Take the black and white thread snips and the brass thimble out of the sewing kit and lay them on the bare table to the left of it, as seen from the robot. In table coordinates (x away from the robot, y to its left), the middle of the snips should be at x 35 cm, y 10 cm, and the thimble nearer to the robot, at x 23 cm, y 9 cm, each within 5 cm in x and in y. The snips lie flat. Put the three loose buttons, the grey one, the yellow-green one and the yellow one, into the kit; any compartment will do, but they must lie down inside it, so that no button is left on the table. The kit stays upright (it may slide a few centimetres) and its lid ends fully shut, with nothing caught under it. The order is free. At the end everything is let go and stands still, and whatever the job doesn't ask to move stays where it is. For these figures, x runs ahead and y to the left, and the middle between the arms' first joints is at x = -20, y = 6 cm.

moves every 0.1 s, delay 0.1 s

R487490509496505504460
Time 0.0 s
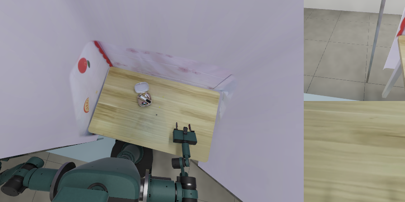C579 R558764258508561579599503487086e552749136 L333707284509539592600499491086e277710173

R474480519492511508460 L498500501
R470476523492512510460e482532596 L498500501
R469476523492512510465e482518600
R485484515498520517479
R495493506505528527493
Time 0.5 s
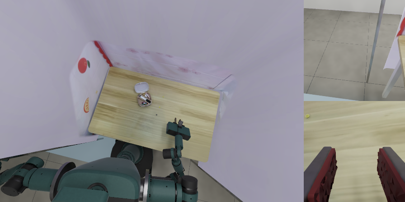C579 R546754267512572568592518464024e543760170 L333707284509539592600499490086e277710173

R498499501505531529500
R498500501505531529500
R498499501503516517500
R499499500501502503500
hold
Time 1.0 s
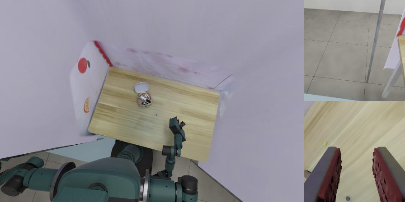C579 R545754267512572568552554434020e523758173 L333707284509539592600499490086e277710173

hold
R498501503499501500500e498500504
R496504508499503502500e497500509
R493508514498504505500e496499513
R490513521497506508500e495499521
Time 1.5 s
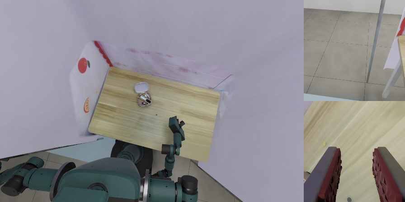C579 R544755269512573567550554432020e522758175 L333707284509539592600499490086e277710173

R486515527496509510500e493497527
R482517531495511512500e492496532
R479518535494512513500e492493536
R476517536493513514500e491491539
R471517537491513515500e490488541
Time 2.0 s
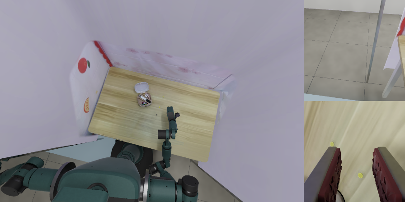C579 R534766287507583556517554418020e518754193 L333707284509539592600499490086e277710173

R468516536490514515500e489484541
R464513535490515515500e488482541
R461511531489514514500e488479539
R459509527488514513500e488477537
R458505522488514512500e489476534
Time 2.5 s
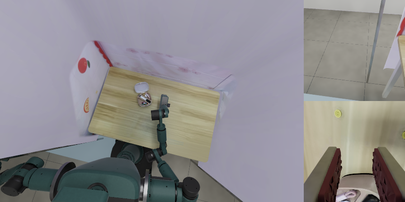C579 R517773303496592539481538409020e513746212 L333707284509539592600499490086e277710173

R457502517488512511500e489475531
R458500512488511509500e489475527
R461498508489510507500e490476523
R465497504490509505500e491477519
R470496501491507503500e492479516
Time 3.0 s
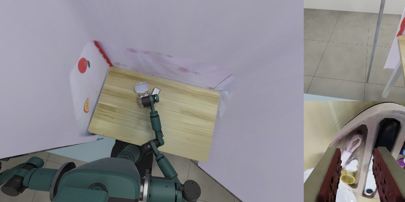C579 R496775310486597520454511412020e508734228 L333707284509539592600499490086e277710173

R476496500493505502500e494483513
R482497499495504502500e496488509
R490498499497502501500e497493505
R496499500e499496502
hold
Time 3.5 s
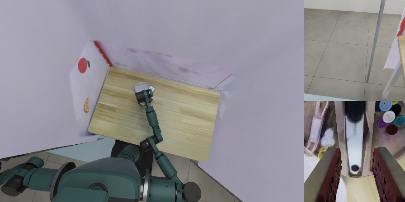C579 R486774310483598510447500415020e506727233 L333707284509539592600499490086e277710173

hold
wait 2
R499508502e501501500
R497524504e504504499
R497526504e505504499
R499513502e503502500
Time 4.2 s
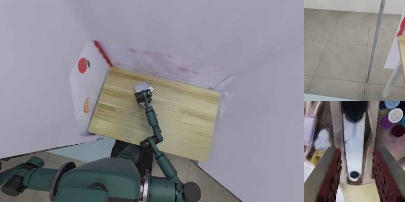C579 R484779310483598510447500415020e506727233 L333707284509539592600499490086e277710173

R500503500
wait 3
R500501500
R501502501
R501503501
R501503500
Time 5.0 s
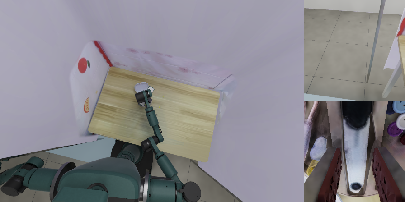C579 R484782311483598510447500415020e507728233 L333707284509539592600499490086e277710173

R500503500
R500502500
R500502500
R500503500
R500503500
